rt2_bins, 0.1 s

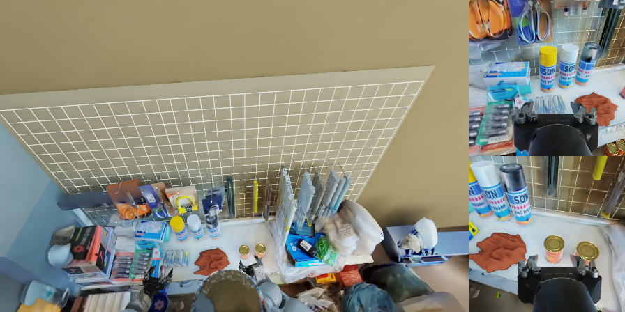R 415 -80 84, 75 18 -64, 25 -97 2, 70. L 377 303 170, 82 -19 -54, -24 -97 -2, 80. Camera -55 -17 1283, 70 -3 -71, -8 -100 -3

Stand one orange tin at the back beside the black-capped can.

0 128 128 128 128 128 128 83 128 130 128 128 128 128 59
